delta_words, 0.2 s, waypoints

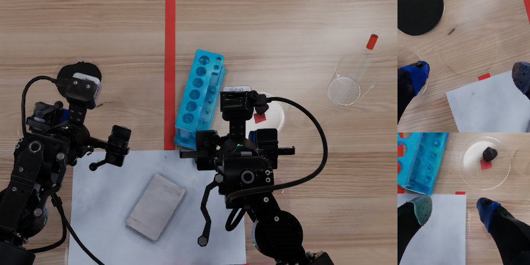R 55 799 243, -1 84 54, 100 -1 4, 49. L -174 835 276, 17 84 52, 95 0 -30, 89. Camera 899, 0 95 30, 100 0 0

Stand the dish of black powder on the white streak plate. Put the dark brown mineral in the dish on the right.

R left 25 down 7 near 12 ccw 1 tipleft 1 open 1 L left 20 down 1 away 32 ccw 3 open 3
